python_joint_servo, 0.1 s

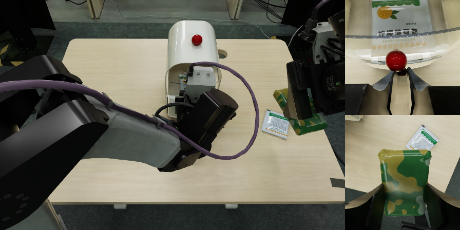R joints 35 72 65 -49 11 17, 255 -157 185, 56 15 -82, 26 -97 0, 58. L joints -53 101 44 21 -43 -26, 329 51 66, 90 -6 -42, -7 -100 -1, 16. Camera -42 107 567, 59 -1 -81, -1 -100 1
right.servo_j([0.617, 1.265, 1.134, -0.854, 0.197, 0.293])
right.gripper.move(0.058)
left.servo_j([-0.923, 1.756, 0.772, 0.365, -0.758, -0.445])
left.gripper.move(0.016)

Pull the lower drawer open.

right.gripper.move(0.051)
left.servo_j([-0.956, 1.710, 0.770, 0.237, -0.768, -0.522])
left.gripper.move(0.009)
